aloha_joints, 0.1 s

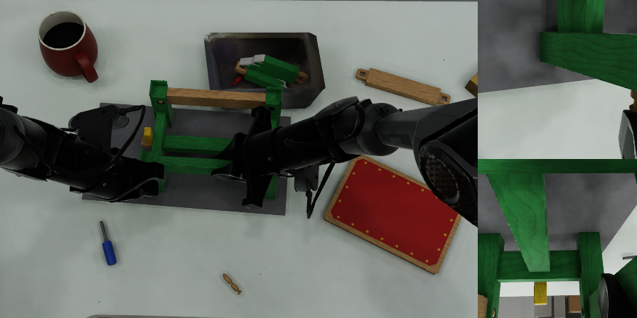R joints 30 143 -77 88 33 46, 343 54 88, 6 69 -72, -100 8 -1, 14. L joints -8 124 -46 -82 26 69, 309 158 94, 15 -50 -85, -4 -86 50, 2. Camera -23 23 955, 40 1 -92, 2 -100 0
[-0.139, 2.156, -0.804, -1.431, 0.456, 1.206, 0.02, 0.519, 2.493, -1.350, 1.541, 0.574, 0.801, 0.14]

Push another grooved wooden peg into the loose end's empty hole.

[-0.127, 2.182, -0.861, -1.367, 0.460, 1.137, 0.02, 0.525, 2.494, -1.342, 1.540, 0.572, 0.808, 0.00]
